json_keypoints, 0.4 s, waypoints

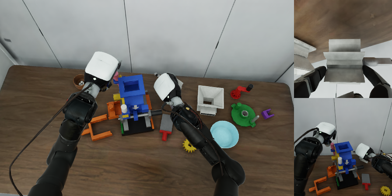R 603 -122 93, 55 -45 -70, 61 79 -2, 62, tips -11 115 183, -8 196 178, -16 123 108, -30 128 112, -51 130 118. L 548 102 272, 31 -7 -95, 79 -53 29, 39, tips 48 133 169, 45 189 164, 39 129 100, 54 131 101, 76 130 103. Camera 102 -56 1005, 44 4 -90, 8 -100 0
{"right": {"points": [536.3, -68.2, 177.8, 577.6, -154.1, 94.2, 627.8, -89.6, 92.7], "thumb": [-11.5, 115.1, 183.1], "index": [-8.1, 195.9, 178.3], "middle": [-16.2, 122.8, 108.5], "ring": [-29.8, 128.3, 112.1], "little": [-51.0, 129.9, 118.1]}, "left": {"points": [510.8, 109.9, 385.4, 570.9, 86.3, 280.2, 524.4, 117.4, 262.9], "thumb": [48.2, 132.7, 168.8], "index": [45.5, 189.5, 164.3], "middle": [39.4, 128.6, 100.3], "ring": [54.3, 130.8, 101.3], "little": [76.0, 130.2, 103.0]}}

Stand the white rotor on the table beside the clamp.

{"right": {"points": [453.5, -124.3, 297.8, 530.9, -162.6, 212.7, 547.0, -132.1, 221.0], "thumb": [-11.5, 115.0, 183.1], "index": [-8.0, 195.2, 178.4], "middle": [-16.2, 122.9, 108.4]}, "left": {"points": [469.4, 205.9, 389.9, 502.6, 143.6, 289.4, 464.7, 174.7, 271.2], "thumb": [48.2, 132.8, 168.8], "index": [45.0, 187.6, 164.2]}}
